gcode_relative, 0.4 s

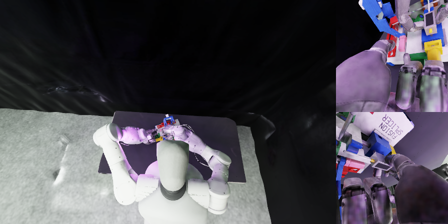R 442 73 111, -10 24 -97, -91 -40 -1, 16, tips -37 -83 196, -33 -105 195, -18 -75 99, 1 -78 91, 19 -87 80. L 466 145 116, 57 -78 -24, -33 5 -94, 29, tips -44 77 197, -42 114 197, -17 75 101, 3 76 93, 21 82 84. Camera -86 36 1324, 53 2 -85, 8 -100 2

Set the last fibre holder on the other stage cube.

T1 G91 G1 X1.3 Y0.5 Z-4.3 A0.0 B0.0 C0.0 S11.0
T2 G91 G1 X0.0 Y0.0 Z0.0 A0.0 B0.0 C0.0 S31.1
